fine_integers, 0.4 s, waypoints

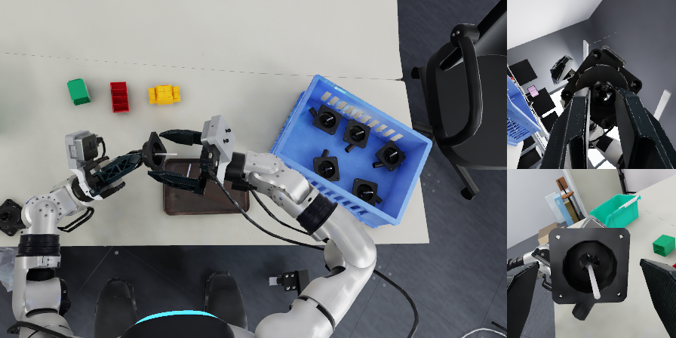R 303 18 202, 22 97 -9, 89 -24 -38, 74. L 305 54 187, 31 -77 55, -45 39 81, 17. Camera 141 3 860, 20 -19 -96, -6 -98 18
30347,1764,20156,-15758,-8164,-10435,7356,30465,5411,18663,10042,564,5990,1719

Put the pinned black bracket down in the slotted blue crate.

30371,1762,20208,-15723,-8176,-10468,3318,30473,5413,18672,10037,570,5993,0
